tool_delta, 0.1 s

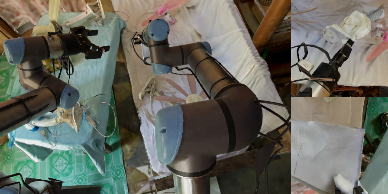R -56 826 639, -22 84 50, -97 -11 -23, 20. L -203 636 505, 72 49 49, -56 -1 83, 88. Camera 1030, -6 92 38, 100 6 0

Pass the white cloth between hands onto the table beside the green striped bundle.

R463487424472499538480 L502494510495493499499
